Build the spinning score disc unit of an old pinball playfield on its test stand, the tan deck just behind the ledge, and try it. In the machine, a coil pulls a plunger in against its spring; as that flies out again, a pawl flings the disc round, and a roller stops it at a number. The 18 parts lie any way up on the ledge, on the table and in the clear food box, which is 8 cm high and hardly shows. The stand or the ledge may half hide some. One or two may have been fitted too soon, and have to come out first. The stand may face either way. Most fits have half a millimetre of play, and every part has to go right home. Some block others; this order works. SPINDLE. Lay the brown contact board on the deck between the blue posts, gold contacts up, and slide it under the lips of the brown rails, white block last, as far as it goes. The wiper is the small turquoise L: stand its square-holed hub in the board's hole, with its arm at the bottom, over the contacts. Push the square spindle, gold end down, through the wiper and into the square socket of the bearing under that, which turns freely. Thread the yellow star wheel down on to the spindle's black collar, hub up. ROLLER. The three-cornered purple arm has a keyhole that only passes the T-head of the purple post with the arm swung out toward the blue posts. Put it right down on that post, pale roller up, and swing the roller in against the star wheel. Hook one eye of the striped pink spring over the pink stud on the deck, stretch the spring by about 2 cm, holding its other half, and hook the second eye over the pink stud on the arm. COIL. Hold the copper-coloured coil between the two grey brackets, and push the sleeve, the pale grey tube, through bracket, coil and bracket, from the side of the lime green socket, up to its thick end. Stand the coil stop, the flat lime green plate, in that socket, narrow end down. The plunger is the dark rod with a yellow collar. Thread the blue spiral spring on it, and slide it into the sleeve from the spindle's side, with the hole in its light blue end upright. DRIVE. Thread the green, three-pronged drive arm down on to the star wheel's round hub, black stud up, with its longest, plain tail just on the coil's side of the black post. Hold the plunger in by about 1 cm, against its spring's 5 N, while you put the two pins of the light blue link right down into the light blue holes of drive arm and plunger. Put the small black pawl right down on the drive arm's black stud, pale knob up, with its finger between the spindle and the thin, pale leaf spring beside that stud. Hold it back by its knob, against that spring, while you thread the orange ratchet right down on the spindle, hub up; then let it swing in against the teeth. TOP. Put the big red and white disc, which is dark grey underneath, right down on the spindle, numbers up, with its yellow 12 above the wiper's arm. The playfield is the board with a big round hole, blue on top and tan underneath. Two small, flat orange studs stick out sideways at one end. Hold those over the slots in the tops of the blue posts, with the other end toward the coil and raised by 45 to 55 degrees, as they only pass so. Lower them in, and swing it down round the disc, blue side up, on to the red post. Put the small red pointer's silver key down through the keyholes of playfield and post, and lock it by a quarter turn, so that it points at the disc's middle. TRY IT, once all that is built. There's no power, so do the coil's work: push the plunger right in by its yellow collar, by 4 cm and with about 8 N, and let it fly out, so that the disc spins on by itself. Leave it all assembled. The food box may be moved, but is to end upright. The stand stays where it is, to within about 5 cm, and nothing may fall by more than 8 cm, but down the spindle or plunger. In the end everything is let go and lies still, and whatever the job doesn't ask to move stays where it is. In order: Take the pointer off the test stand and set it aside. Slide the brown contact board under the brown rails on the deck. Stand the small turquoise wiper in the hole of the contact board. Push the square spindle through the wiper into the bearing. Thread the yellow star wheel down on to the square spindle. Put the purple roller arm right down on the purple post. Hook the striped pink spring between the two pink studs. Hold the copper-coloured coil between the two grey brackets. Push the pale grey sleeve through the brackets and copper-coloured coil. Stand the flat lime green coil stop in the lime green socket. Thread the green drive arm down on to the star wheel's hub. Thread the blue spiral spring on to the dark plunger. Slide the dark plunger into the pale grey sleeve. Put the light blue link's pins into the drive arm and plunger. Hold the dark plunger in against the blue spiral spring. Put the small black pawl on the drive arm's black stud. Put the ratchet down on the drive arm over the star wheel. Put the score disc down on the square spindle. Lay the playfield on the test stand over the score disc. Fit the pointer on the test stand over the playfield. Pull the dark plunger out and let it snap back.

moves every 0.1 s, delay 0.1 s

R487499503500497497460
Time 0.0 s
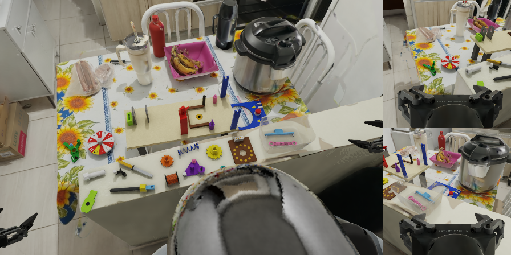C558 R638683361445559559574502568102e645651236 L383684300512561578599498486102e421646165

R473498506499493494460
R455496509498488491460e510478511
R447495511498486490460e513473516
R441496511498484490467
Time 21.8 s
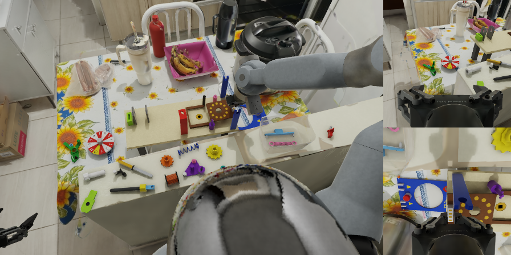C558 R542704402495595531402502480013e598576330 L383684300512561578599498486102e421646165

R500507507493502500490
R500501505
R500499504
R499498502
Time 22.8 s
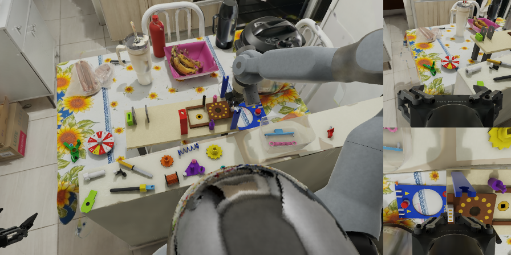C558 R542706403496597525402501482013e595579333 L383684300512561578599498486102e421646165

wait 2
R500504500
R500507499501500499490
R500510499502500498490
R500511498
R499510497
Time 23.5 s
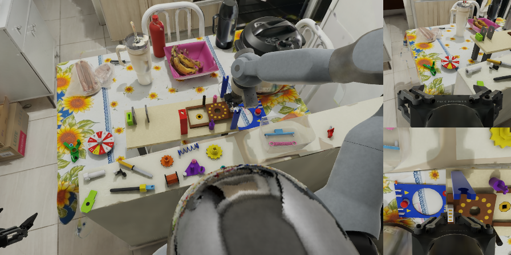C558 R542709403497596526402502482013e594580334 L383684300512561578599498486102e421646165

R498507498
R494504498
R491502498
R490501498
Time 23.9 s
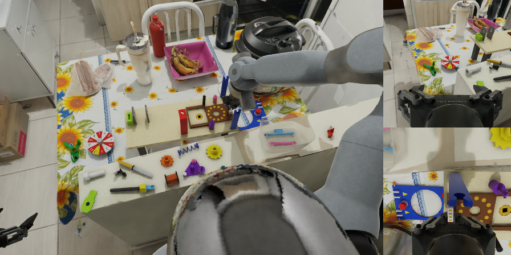C558 R540710403498596526402503482013e593581335 L383684300512561578599498486102e421646165

R490501499
R490501498
R490501498
R490501498
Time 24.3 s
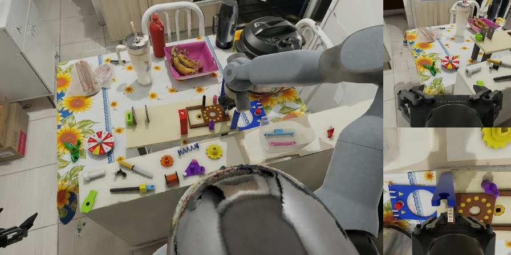C558 R537710402498596526402503482013e590580336 L383684300512561578599498486102e421646165

R489501498
R489501498
R487502498500500502490
R483502497
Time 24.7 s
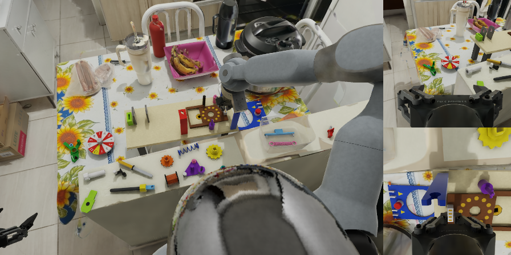C558 R535710402499596527402504482013e588580337 L383684300512561578599498486102e421646165

R483501497
R485501497
R483501497
R482500497
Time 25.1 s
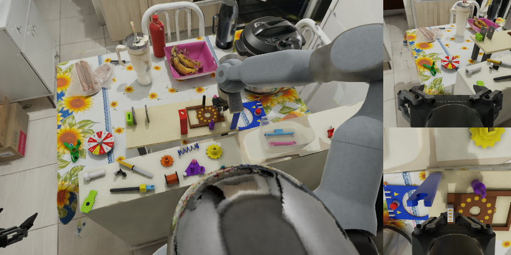C558 R531711401499596527402503482013e586580337 L383684300512561578599498486102e421646165

R483500497
R482500496
R479500496
R480500496500499503490
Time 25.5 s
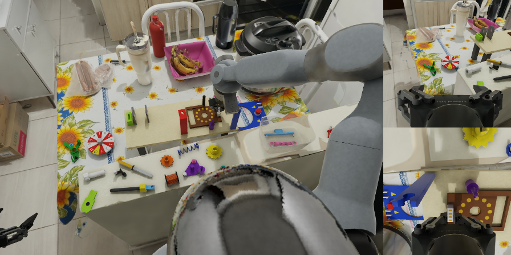C558 R528711401499596527402504483013e584581338 L383684300512561578599498486102e421646165

R479499496500499503490e499504503
R479498496499499504490
R477498496499499505490
R481498496500499504490
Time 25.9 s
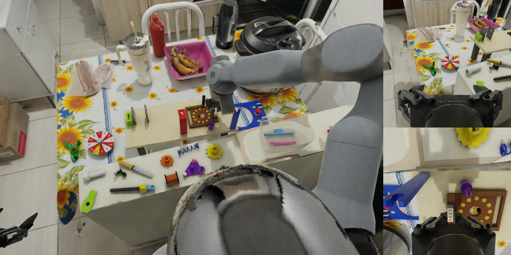C558 R525711400498596526402503483013e583582339 L383684300512561578599498486102e421646165

R486498497500499503490
R491499498
R495499498500499501490
R498500498
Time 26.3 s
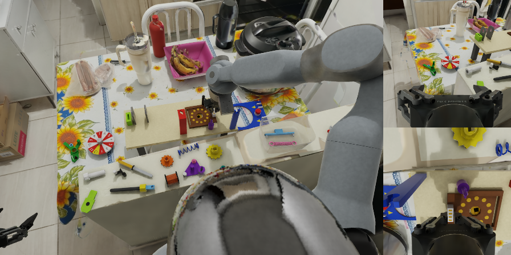C558 R524711400497596526402502482013e583582339 L383684300512561578599498486102e421646165

hold
R498500498
R498500499
R498500499
R499500499
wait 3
R496500499
R493500499500499501490
R490499498
R487498498500499502490
R484498497500498503490
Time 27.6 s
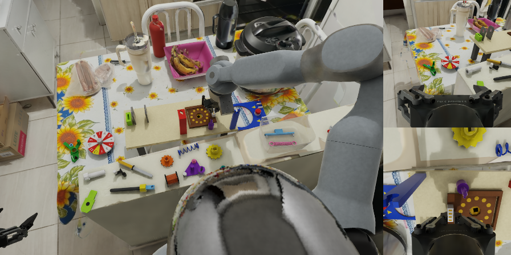C558 R524711400497596527402502482013e583582339 L383684300512561578599498486102e421646165

R481497496500498504490
R482497496500498504490
R484497497499499503490
R491498499
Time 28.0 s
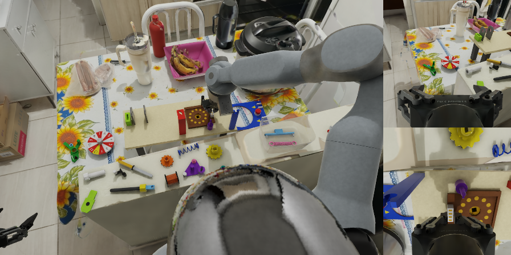C558 R522711400496596527402501481013e583582339 L383684300512561578599498486102e421646165

R495499500500499501490
R499500500500500500490
R502500501
R502500501e505504501
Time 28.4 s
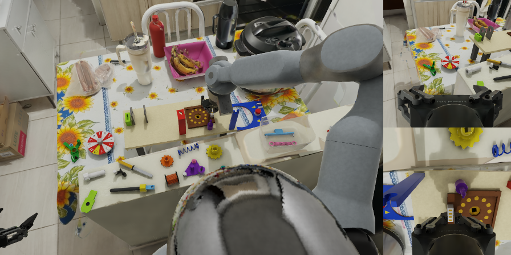C558 R522711400496596526402501481013e583582339 L383684300512561578599498486102e421646165

R502500501e505503501
hold
R502500501
R502500501
